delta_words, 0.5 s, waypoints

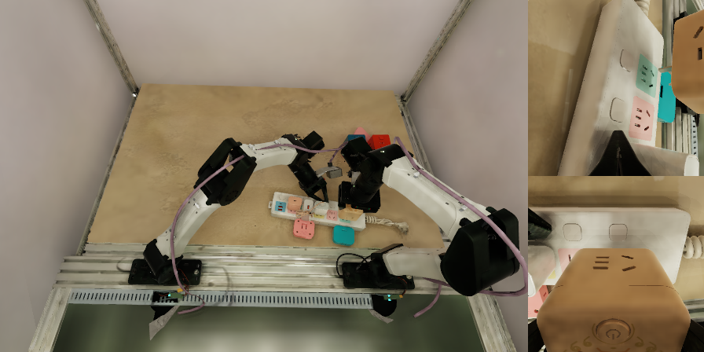R 274 736 327, 0 100 -3, 99 0 -16, 58. L 215 796 377, 62 57 -54, 7 -72 -69, 0. Camera 838, 2 86 51, 100 -2 0

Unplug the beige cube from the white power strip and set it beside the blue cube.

R up 5 tipaway 0 close 40 L left 3 down 11 away 1 ccw 1 tipleft 3
